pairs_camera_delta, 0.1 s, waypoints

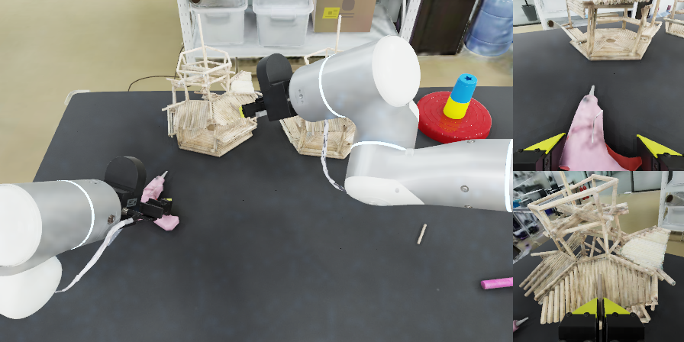R -23 -122 883, -61 5 79, 75 -28 60, 3. L -211 60 858, 26 -2 97, 94 24 -25, 66. Camera 690, -2 -67 -74

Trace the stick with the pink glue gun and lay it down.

R: position x=+0 y=+1 z=+1 rotation rx=-0.1 ry=+0.0 rz=+0.0 grip=-3 | L: position x=+0 y=-13 z=-15 rotation rx=+0.0 ry=+0.2 rz=+0.5 grip=-41
